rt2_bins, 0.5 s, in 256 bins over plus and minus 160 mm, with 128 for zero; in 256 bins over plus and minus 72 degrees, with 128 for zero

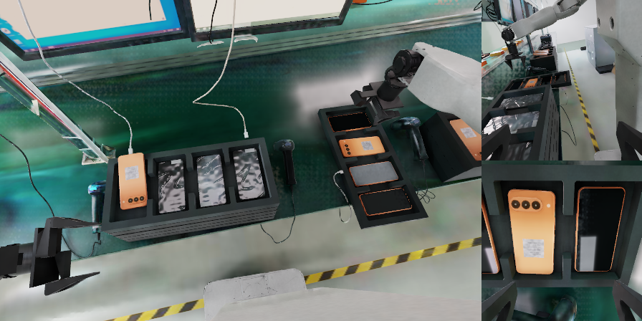R 605 -454 156, 2 1 -100, 100 1 2, 83. L 266 332 311, 0 -100 0, -99 0 -17, 89. Base. Head -9 63. Camera 168 49 803, 45 -6 -89, -15 -99 -1

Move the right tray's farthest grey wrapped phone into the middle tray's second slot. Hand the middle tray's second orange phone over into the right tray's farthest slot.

0 125 129 125 128 129 128 18 128 128 128 128 128 128 0 128 128 128 128 128
